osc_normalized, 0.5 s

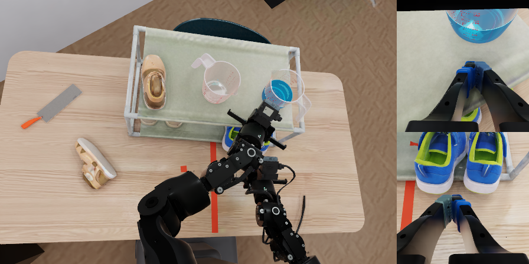R 279 -90 100, 77 -5 -63, -7 -100 0, 0. L 388 -87 200, 70 -44 -56, -54 -84 -1, 0. Camera 155 199 864, 27 -17 -95, -2 -99 17

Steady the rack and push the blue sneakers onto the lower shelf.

[-0.001, -0.010, 0.013, -0.001, -0.001, -0.001, 1.00, 0.000, 0.000, 0.000, -0.009, 0.008, 0.001, 1.00]
